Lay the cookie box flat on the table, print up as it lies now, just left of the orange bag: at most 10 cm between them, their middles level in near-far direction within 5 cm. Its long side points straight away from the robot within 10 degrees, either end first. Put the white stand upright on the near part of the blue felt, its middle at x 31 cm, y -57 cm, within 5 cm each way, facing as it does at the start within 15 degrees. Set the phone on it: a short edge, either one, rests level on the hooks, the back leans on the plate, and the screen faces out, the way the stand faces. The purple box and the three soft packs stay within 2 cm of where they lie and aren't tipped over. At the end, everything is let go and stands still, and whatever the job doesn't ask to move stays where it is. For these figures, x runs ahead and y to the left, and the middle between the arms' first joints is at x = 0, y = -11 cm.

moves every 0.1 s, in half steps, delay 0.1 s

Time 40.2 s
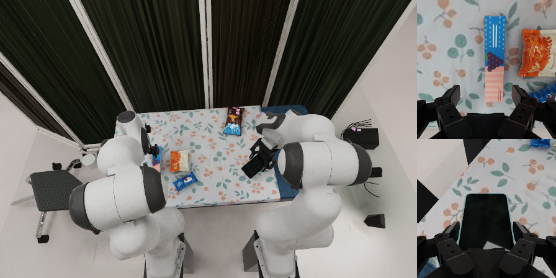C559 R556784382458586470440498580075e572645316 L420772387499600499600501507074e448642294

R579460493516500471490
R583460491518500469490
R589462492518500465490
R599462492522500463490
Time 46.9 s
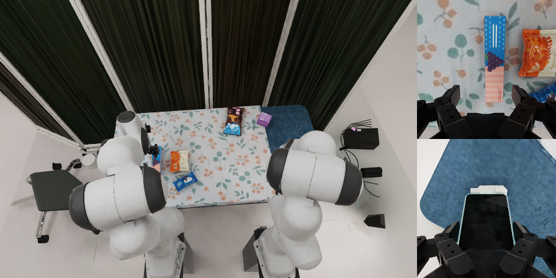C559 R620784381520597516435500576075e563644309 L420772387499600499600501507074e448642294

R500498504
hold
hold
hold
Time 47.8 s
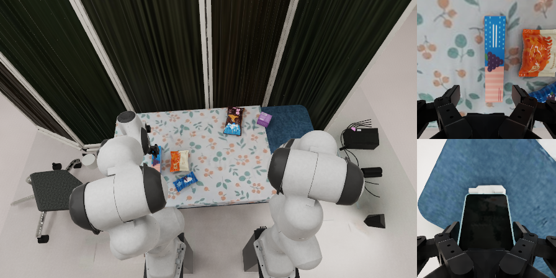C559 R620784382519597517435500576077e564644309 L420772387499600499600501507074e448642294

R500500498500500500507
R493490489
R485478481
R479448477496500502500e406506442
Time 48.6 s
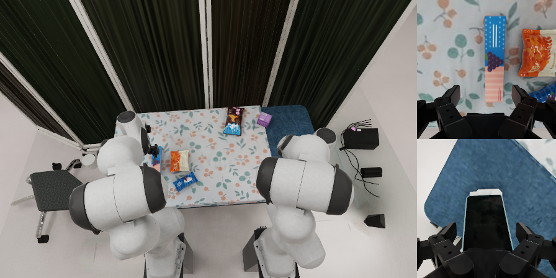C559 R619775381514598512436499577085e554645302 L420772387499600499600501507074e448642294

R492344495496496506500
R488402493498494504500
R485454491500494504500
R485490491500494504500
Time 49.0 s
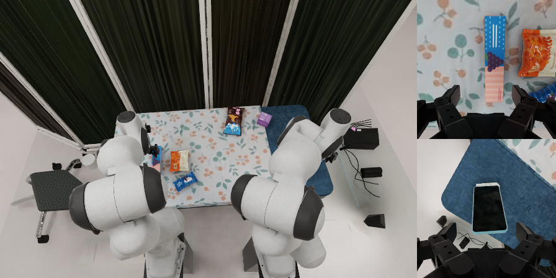C559 R620753381512599509437501578085e539648292 L420772387499600499600501507074e448642294

R485504491498494504500
R484504493500492504500
R484504493500492502500
R486504495500494502500
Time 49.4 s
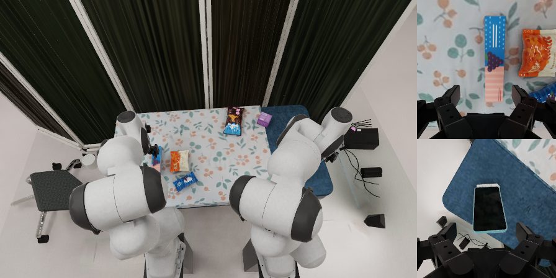C559 R619753380511599508436501577085e538649291 L420772387499600499600501507074e448642294

R488502497
R490500497
R494498500
R496498500
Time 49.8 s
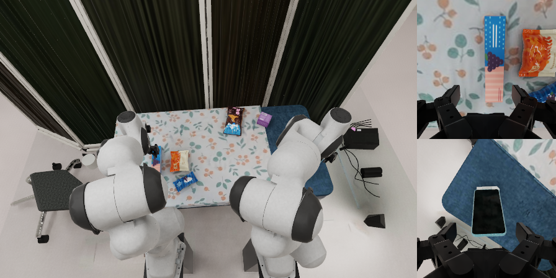C559 R618753380510599508434501575085e538649291 L420772387499600499600501507074e448642294

R498496498
R500496498
R500496498
hold
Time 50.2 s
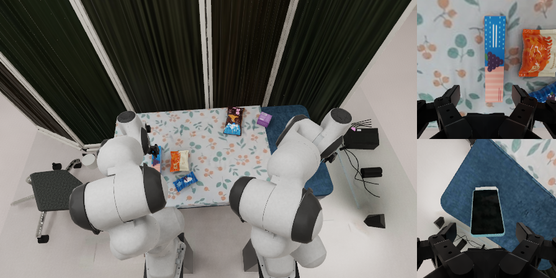C559 R618753380510599509434500576085e538649291 L420772387499600499600501507074e448642294

hold
hold
hold
hold
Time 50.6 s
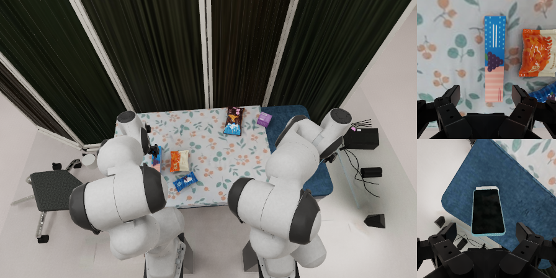C559 R618753380511599509435500576085e537649290 L420772387499600499600501507074e448642294

hold
hold
hold
hold
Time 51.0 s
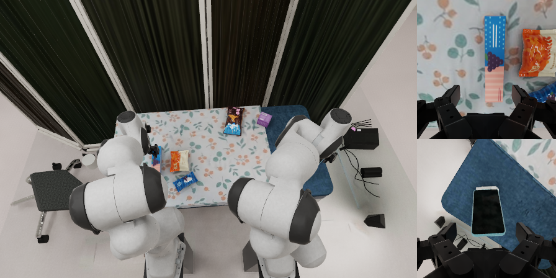C559 R618753380511599509435500576085e537649290 L420772387499600499600501507074e448642294

hold
hold
hold
hold
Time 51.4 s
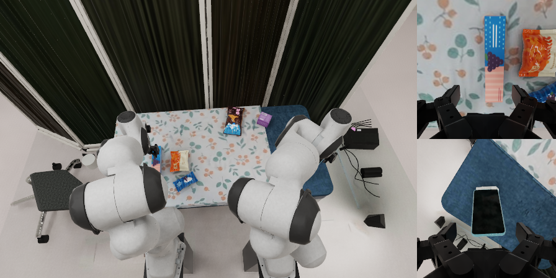C559 R618753380511599509435500576085e537649290 L420772387499600499600501507074e448642294

hold
hold
hold
hold
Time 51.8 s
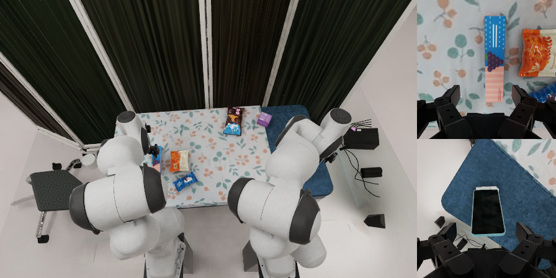C559 R618753380511599509435500576085e537649290 L420772387499600499600501507074e448642294

done
